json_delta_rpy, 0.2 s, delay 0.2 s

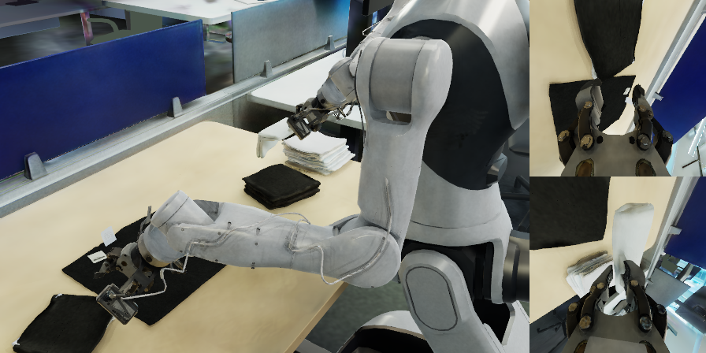R 446 -170 178, 67 0 -74, 74 0 67, 16. L 437 536 93, 66 27 -70, 65 27 71, 50. Camera -241 953 740, 51 -71 -48, -82 -58 -1

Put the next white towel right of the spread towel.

{"right": {"position": {"x": 5.8, "y": 20.8, "z": -2.2}, "rotation": {"roll": 0.1, "pitch": 0.0, "yaw": 0.2}, "grip": 0.00}, "left": {"grip": 0.42}}
